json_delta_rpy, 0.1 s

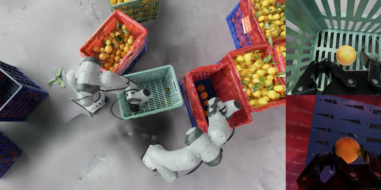R 573 -495 37, -24 8 -97, 38 92 -1, 57. L 154 60 22, -44 11 -89, 46 88 -11, 70. Camera 127 -99 1350, 13 12 -98, 66 -75 0

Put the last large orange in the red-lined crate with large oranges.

{"right": {"grip": 0.28}, "left": {"grip": 0.76}}
